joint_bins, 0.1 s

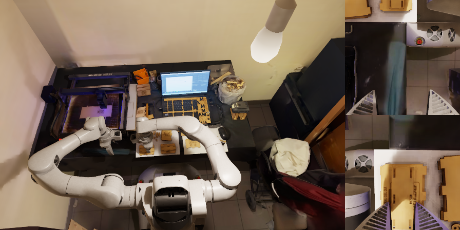R joints 16 11 -105 -71 63 -74 26, 402 131 22, 0 0 -100, 100 -1 0, 36. L joints -72 77 161 -124 -16 37 -61, 388 360 110, 0 -1 -100, -100 0 0, 76. Camera -165 7 1399, 52 -3 -86, -7 -100 0

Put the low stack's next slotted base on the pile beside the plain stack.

128 128 128 128 128 128 128 99 128 128 128 128 128 128 128 161
